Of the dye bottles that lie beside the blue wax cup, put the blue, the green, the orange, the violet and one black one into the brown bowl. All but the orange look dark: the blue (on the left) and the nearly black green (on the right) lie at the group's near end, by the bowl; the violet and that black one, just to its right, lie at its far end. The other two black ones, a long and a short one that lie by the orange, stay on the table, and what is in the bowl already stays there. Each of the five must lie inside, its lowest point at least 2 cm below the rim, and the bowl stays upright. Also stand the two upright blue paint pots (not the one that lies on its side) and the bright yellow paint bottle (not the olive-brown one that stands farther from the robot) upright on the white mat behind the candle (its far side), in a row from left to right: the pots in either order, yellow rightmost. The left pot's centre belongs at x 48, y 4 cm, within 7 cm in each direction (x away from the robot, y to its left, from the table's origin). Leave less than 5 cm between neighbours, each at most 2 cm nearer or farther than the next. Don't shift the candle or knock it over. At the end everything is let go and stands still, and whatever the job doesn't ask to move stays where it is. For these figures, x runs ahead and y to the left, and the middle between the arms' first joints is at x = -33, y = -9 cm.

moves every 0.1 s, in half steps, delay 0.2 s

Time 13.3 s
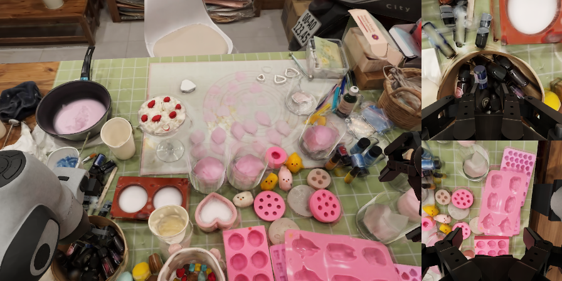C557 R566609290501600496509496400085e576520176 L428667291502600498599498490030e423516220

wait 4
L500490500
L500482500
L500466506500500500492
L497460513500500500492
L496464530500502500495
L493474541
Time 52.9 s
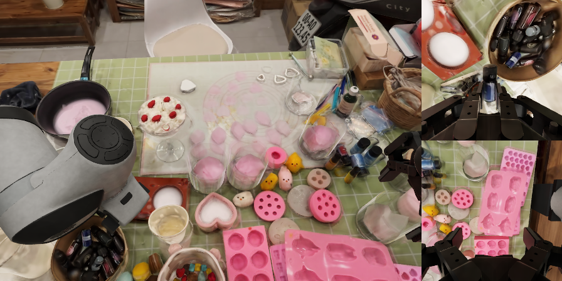C557 R566609290501600496509496400085e576520176 L431652306464593510452491413016e426515217

L482512464507466490490
L482514466507466490490
L482514466507466490490
L482514464508466492490
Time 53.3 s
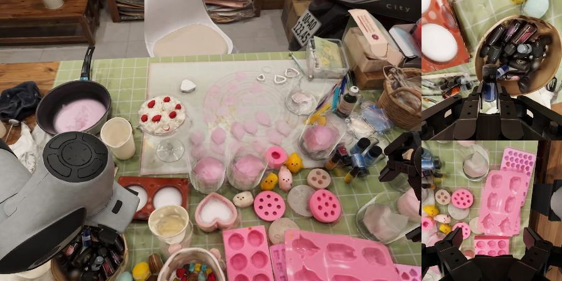C557 R566609290501600496509496400085e576520176 L427655298469595507476499403016e427514213

L482512466508466492490
L482512466506466492490
L482514466506466490490
L484516471504470493490
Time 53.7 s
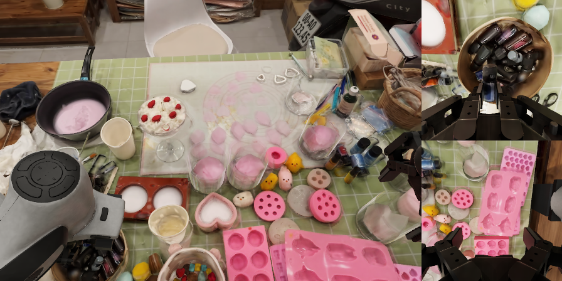C557 R566609290501600496509496400085e576520176 L423659290474597504503505400016e427514210

L487514477505476495490
L492510486503484497490
L496512493501492498490
L497514497499494498490
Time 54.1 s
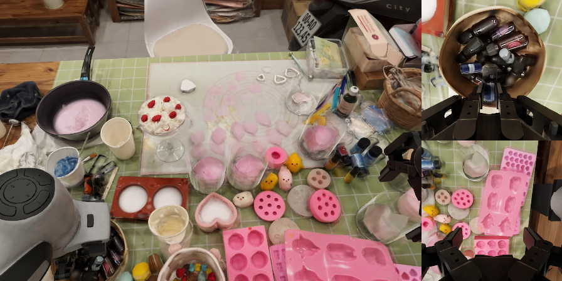C557 R566609290501600496509496400085e576520176 L421662285478598502522507403016e426514210

L498514499
L496512501502496499490
L496506501
L498510501
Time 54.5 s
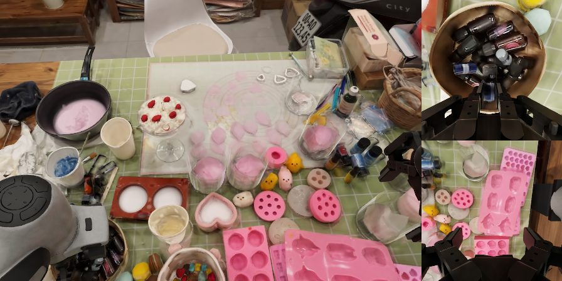C557 R566609290501600496509496400085e576520176 L420665284479598501526506404016e425514213

L501512502
L501508504
L500500500
hold
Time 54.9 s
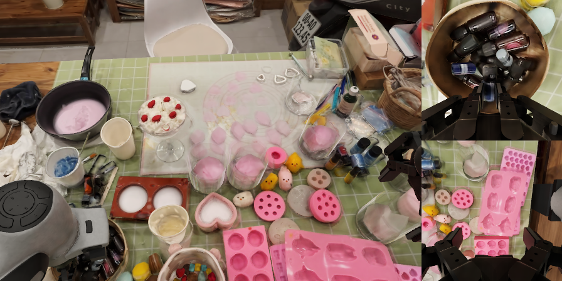C557 R566609290501600496509496400085e576520176 L420667283479598501527507404016e424514215

hold
hold
hold
hold
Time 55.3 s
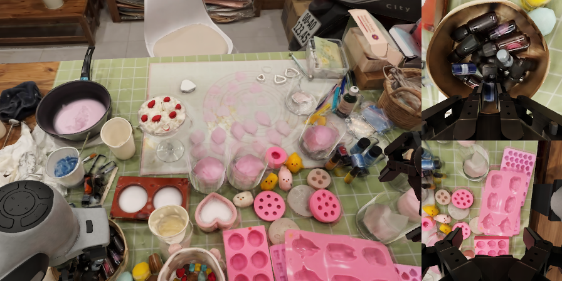C557 R566609290501600496509496400085e576520176 L420667283479598502527507404016e424514215

L499500498500500500522
L499500498500500500522
L499500498500500500522
L501498504500500500513
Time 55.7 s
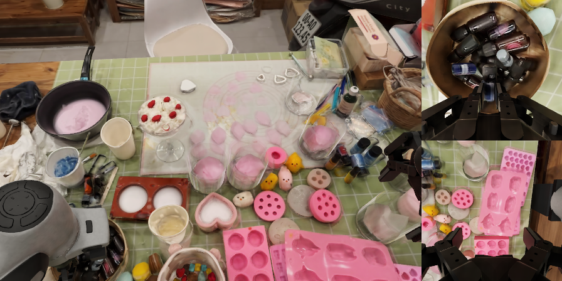C557 R566609290501600496509496400085e576520176 L420667283479598501526507404025e424514215

L501498504
hold
hold
hold
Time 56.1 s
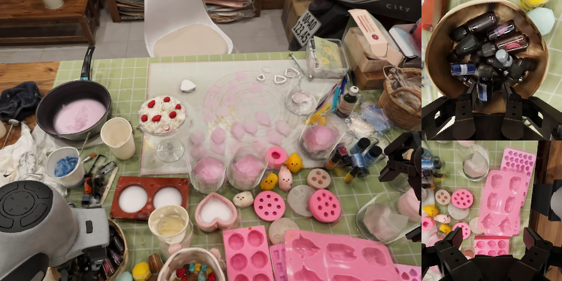C557 R566609290501600496509496400085e576520176 L420667283479598501526507404038e424514214

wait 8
L502490501
L504480501
L506462507502494499500
L508454508503488497500
L507456519507480496500
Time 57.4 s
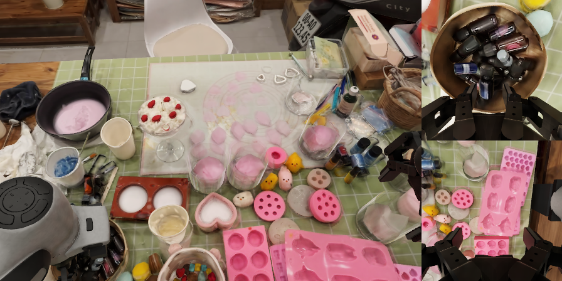C557 R566609290501600496509496400085e576520176 L421663284479598502529508405038e426514210

L508462527509472495500
L504470536511466495500
L506470538510464493500
L504472536510464493500
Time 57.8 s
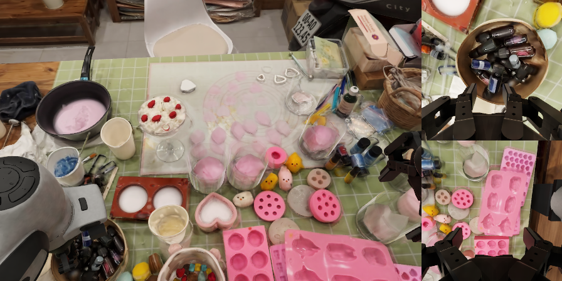C557 R566609290501600496509496400085e576520176 L422654290482598505548513413038e429513203

L503474534510464493500
L501480535510464493500
L501486533510466493500
L501494533510466491500
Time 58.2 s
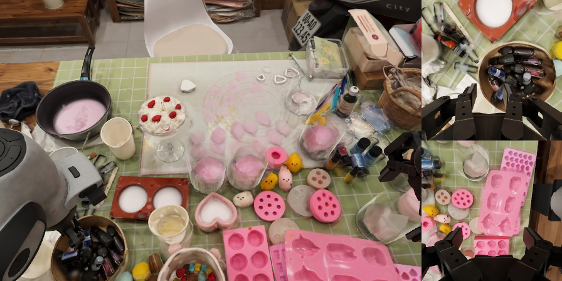C557 R566609290501600496509496400085e576520176 L423648298485598509571517431038e429513203

L501500533510464491500
L499502534510464491500
L499500534510466491500
L496510530510466491500
